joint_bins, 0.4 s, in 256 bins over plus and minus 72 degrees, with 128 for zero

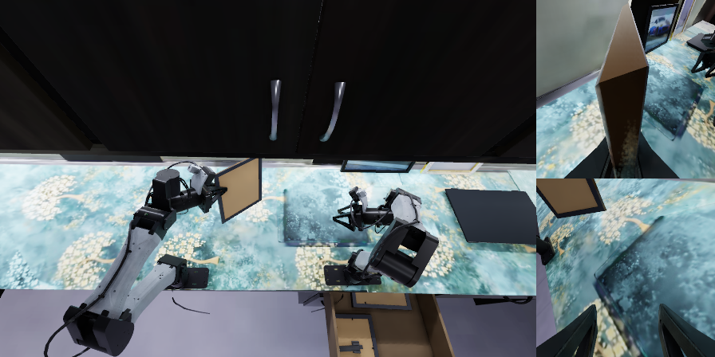R joints -33 75 42 -79 -56 -83, 182 -263 320, 28 81 -52, 69 -54 -47, 55. L joints -15 46 42 -26 36 6, 230 143 436, 52 -76 -40, -75 -62 21, 11. Camera -158 13 1112, 53 -3 -85, -2 -100 2

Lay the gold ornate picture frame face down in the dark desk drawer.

165 103 116 170 110 165 144 125 128 116 139 163 141 0
